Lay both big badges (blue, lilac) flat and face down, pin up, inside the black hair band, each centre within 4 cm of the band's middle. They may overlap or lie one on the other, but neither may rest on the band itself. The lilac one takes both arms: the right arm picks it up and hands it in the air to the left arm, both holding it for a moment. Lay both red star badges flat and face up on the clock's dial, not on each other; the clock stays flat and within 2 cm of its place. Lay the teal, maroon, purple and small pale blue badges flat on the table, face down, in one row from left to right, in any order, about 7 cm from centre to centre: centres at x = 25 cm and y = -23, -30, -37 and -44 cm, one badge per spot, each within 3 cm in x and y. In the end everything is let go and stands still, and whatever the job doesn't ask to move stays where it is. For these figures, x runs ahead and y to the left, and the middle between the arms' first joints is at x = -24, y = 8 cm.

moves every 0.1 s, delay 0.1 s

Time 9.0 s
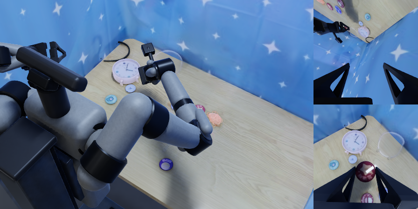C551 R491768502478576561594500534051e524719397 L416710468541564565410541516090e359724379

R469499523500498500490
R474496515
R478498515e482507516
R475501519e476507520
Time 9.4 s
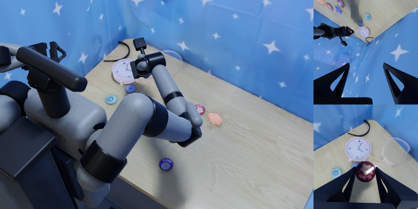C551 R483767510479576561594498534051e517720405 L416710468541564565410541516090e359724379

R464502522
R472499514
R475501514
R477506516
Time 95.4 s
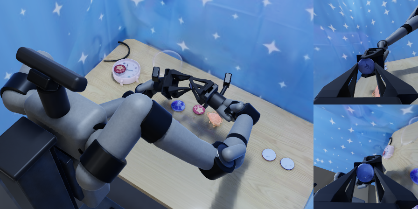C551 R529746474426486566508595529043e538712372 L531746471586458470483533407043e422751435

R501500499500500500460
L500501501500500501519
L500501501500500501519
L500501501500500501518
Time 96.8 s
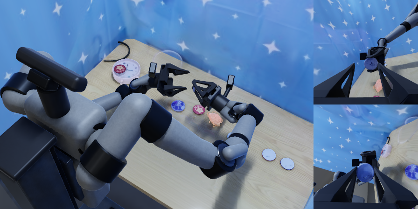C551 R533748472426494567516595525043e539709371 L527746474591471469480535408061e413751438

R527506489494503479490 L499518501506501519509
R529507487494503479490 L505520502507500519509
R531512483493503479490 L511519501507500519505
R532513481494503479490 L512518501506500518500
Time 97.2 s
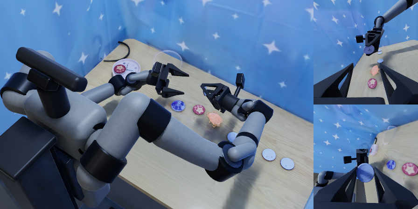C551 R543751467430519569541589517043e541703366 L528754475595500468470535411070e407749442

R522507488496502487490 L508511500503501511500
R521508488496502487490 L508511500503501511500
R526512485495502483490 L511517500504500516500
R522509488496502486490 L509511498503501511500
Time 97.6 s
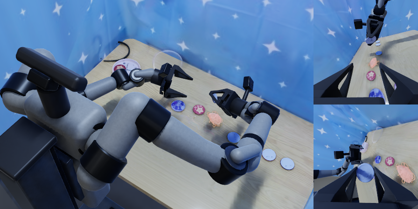C551 R552755461437536569558580511043e542698362 L531762476593521469464531412070e407746447

R523508487495502486490 L510507500503500511500
R525511485495502483490 L512515500503500516500
R520508489496502487490 L510510498503501511500
R524510486496502486490 L511507499503501510500
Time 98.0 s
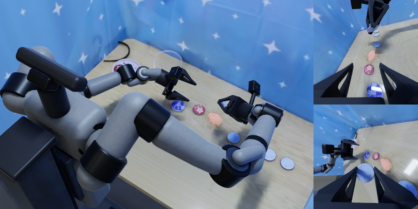C551 R560759456447550568572570504043e542695359 L535766476588537471460528413070e410742451

R526514484495502483490 L511517499502500516500
R520510488496502487490 L510511496501501512500
R522511486495502487490 L512506497501502510500
R524516484494502483490 L511515498501501515500
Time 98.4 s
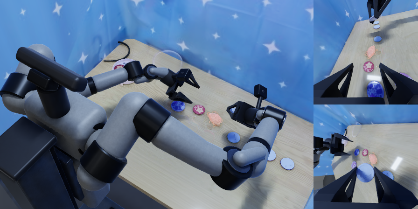C551 R568763451458562566583556500043e542693356 L537771478581552473456522413070e416739454

R519513487496502487490 L509512495501501512500
R519514486496502487490 L511508495501502511500
R523519484494502483490 L510516498501502516500
R518515486495502488490 L509511496500502511500
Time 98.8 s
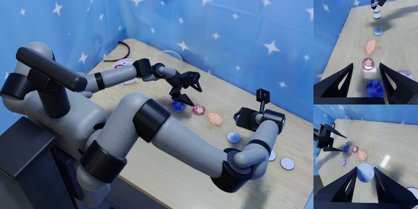C551 R576769446474573563593538494043e542692354 L539780478567569473452513413070e423734457

R518515487496502488490 L509506494500502510500
R521518487496502484490 L506512496500502515500
R517517487496502487490 L506509495500502512500
R512517489496502489490 L507502495501502508500
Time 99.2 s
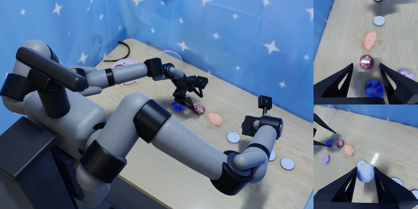C551 R582775441488580559597522490043e542692353 L541784477555579472450504413070e432729458

R513515492496502488490 L504504496500502508500
R512515492496501488490 L503506495500502509500
R507511494497501492490 L503503496500501505500
R504509497498501494490 L504500495
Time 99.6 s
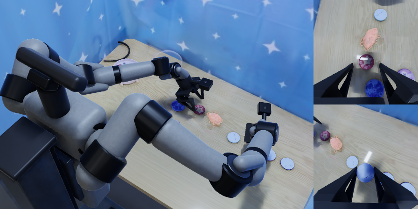C551 R587780437500583555599508488043e541693352 L541786477547584473450500414070e437725458

R504508499499501494490 L503501496
R504509499499500495490 L501503496
R501509499499500496490 L502501496
R502507500499500496490 L502501496
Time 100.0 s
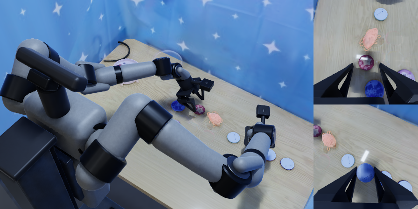C551 R588783437505584554599503487043e541695352 L541787477547584472450500414070e438725458

R503504499499500497490 L502501496
R501504501 L502500496
R501505501 L503500496
R502507500 L503500496
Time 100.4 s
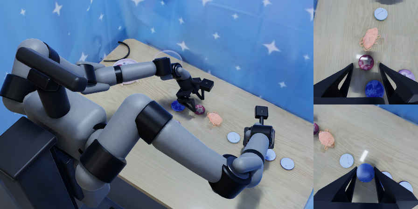C551 R588784437506584553599501488043e541696352 L541787477547584472450500414070e438725458

R502506500 L502500497
R502503500
hold
hold
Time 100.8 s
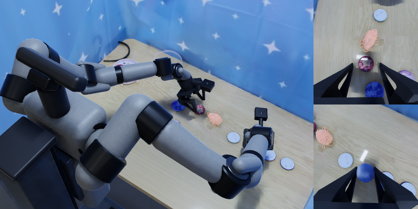C551 R588786437506585553599501488043e541697353 L542787477547584472449500414070e438725458

hold
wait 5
R500505500 L501506499
R500511500 L502512499
R499513500 L502512500
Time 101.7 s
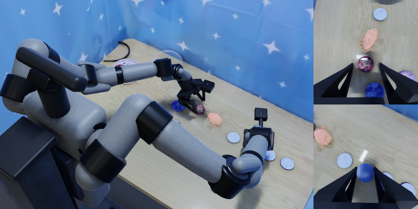C551 R588788437507585553599500488043e541698353 L542789476546584472448500415070e439725458

R498512500 L501510501
R499508502 L501506503
R500506501 L501504504
R500504501 L501502503
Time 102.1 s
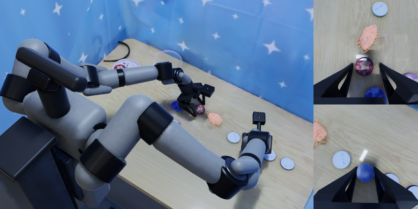C551 R588792436507585553599500488043e541700354 L542792475545584471447499415070e440725457

R500502501 L501502503
L501501504
L501502504
L500501503
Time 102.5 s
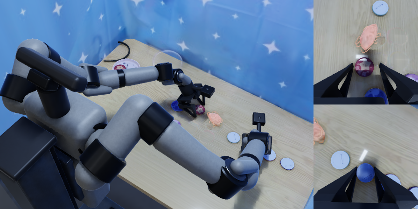C551 R588793436507585553599500487043e541701355 L542793475546584471447499415069e441725456

L500502503
R500500500500501500514 L500502503500499500460
R500500500500500500512 L500502503500499500460
R500500500500500500511 L499502502499499500460
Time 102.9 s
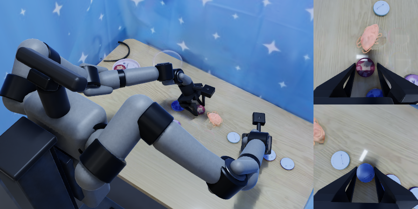C551 R588793437507585553599500487051e540701355 L543793476546584472447500415048e441725456

L498502502499499500460
L498501502499499500460
L498502502499499500460
L498502502
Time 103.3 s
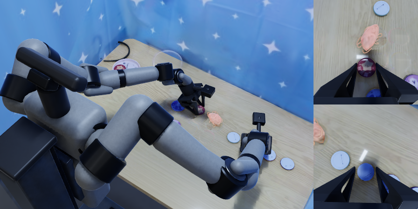C551 R588793436507585553599500487053e541701355 L543793476546584472447500415048e441725456

R500493500 L499495502
R500486500 L499489501
R494476502499494500500 L497484503500495503490
R490467504499489499500 L495482507501490506490
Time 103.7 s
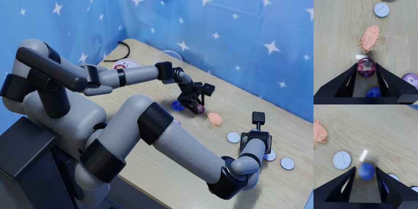C551 R587789437506585553599500489053e541698354 L542791476546584472451498413048e441725457

R480469508499486499527 L491483514502489506490
R474477508498487498527 L488484520503489504490
R468482508498487499516 L484487525504489505490
R479487506498491499500 L488492517503493503490
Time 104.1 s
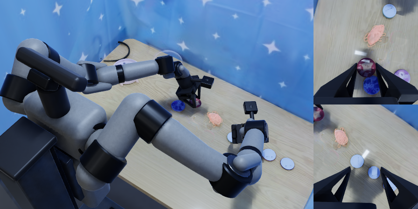C551 R576780441496585552600499508079e541692352 L537786482542589480466495406048e439724458

R481488506498491499500 L487491519503493502490
R474490507498489499500 L482491524502490502490
R464490511498486500500 L475492531503488504490
R477491508499491499500 L483493524503491502490
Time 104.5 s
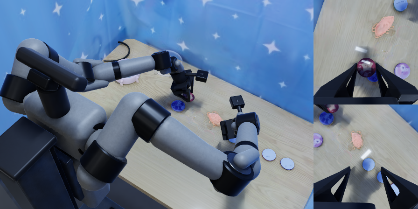C551 R566777443490587548597499523079e541689351 L530784489539591487478495403048e435724460

R479492508499491499500 L484491521503492501490
R471495509498489499500 L480490523503490500490
R463495512498486500500 L474491530503487501490
R474494510500490500500 L479498522502491502490
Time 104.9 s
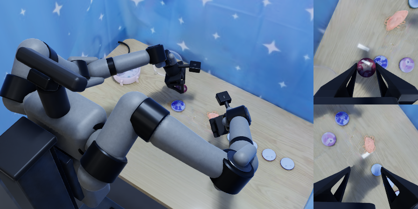C551 R555776447484588545593499536079e541688352 L523780499540592496491499400048e431724462

R476495509500491499500 L480498517502492501490
R470497510499489499500 L478494519502490499490
R461498512498486500500 L472492526503487499490
R473497510499490500500 L478498520502491500490
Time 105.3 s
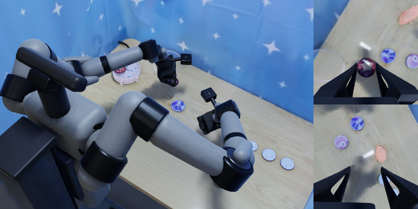C551 R544776450478589541587499549079e541689355 L514779506539592503505502400048e425726463

R476498509499491499500 L479498514502492500490
R471501509498489498500 L476494516502490498490
R461503512498486500500 L470492524503487498490
R472500511499490500500 L477497518502491499490
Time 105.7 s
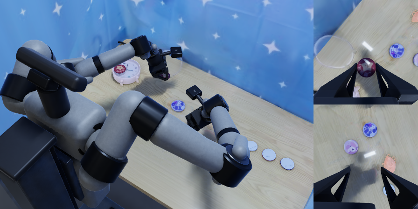C551 R532777453474590535579499561079e541692358 L505777513540591511519504402048e420729463

R477503509500492499500 L479498512501492499490
R473507510499492499500 L475493515501490497490
R463512511498490500500 L468490522502487496490
R474507508499493501500 L476496515502492498490
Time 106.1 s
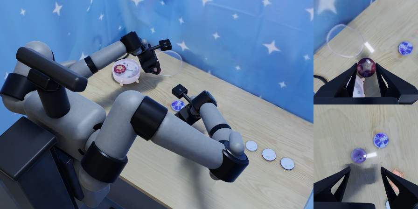C551 R521780457470590531571499570079e541695363 L496775520541589518532504406048e414733461

R487509505 L478498509501493498490
R494515502 L474494511501491496490
R491519503 L467491518501488495490
R491514501 L476496512501492497490
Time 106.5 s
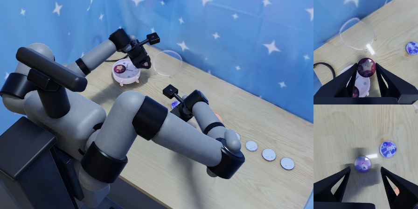C551 R516784460469590530570500572079e540699367 L485773525543587524544503410048e409736458

R496507499 L483500505500495498490
R501502499 L483499504500495497490
R502501500 L479498508501494497490
R502501500 L483499506501495498490
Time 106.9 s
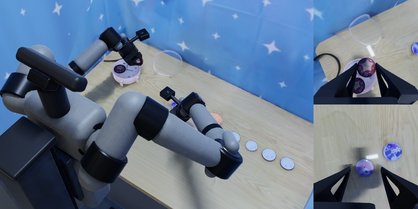C551 R515786459469590530570500572079e539701368 L478772528545585528551501414048e406739456

L489500503500497499490
L492498503501498499490
L494499503
L496502502
